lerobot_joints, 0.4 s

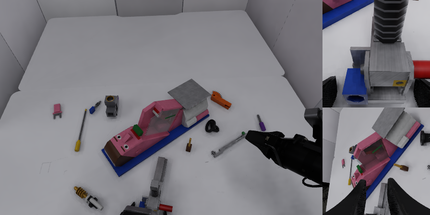R joints 9 46 -28 44 22 2, 249 -192 266, 75 46 -47, -3 -70 -72, 24. L joints -87 124 -27 -71 -61 -1, 188 58 12, 81 -21 -55, -26 -97 -1, 84. Camera 7 37 688, 63 -5 -77, -8 -100 0
{"right_j1.pos": 9.0, "right_j2.pos": 45.9, "right_j3.pos": -28.4, "right_j4.pos": 44.5, "right_j5.pos": 22.5, "right_j6.pos": 1.5, "right_grip.pos": 24, "left_j1.pos": -87.2, "left_j2.pos": 123.9, "left_j3.pos": -27.3, "left_j4.pos": -71.3, "left_j5.pos": -60.9, "left_j6.pos": -1.1, "left_grip.pos": 83}

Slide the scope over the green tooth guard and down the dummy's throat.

{"right_j1.pos": 9.0, "right_j2.pos": 45.8, "right_j3.pos": -28.4, "right_j4.pos": 44.5, "right_j5.pos": 22.5, "right_j6.pos": 1.5, "right_grip.pos": 24, "left_j1.pos": -87.1, "left_j2.pos": 124.6, "left_j3.pos": -27.5, "left_j4.pos": -71.0, "left_j5.pos": -61.5, "left_j6.pos": -1.5, "left_grip.pos": 42}
